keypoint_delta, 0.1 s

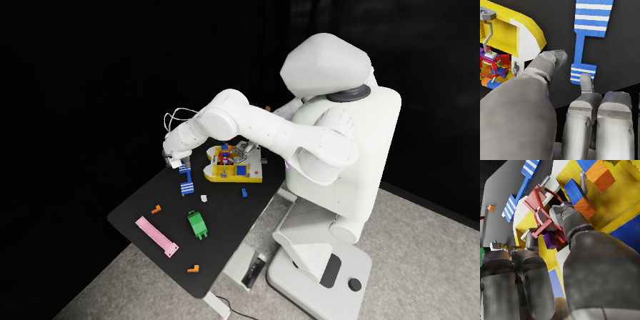R -55 852 813, -97 25 2, 3 3 100, 30, tips -46 -77 197, -45 -117 199, -24 -79 96, -4 -83 91, 16 -88 80. L -271 785 674, 14 98 -13, -84 18 51, 30, tips -45 75 197, -44 114 197, -25 76 100, -5 79 94, 14 83 85. Camera 935, 0 74 67, 100 0 0

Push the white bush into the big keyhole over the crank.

R500500500500500515500499485t500500500r500500500l500500500 L515501497492501500495500489
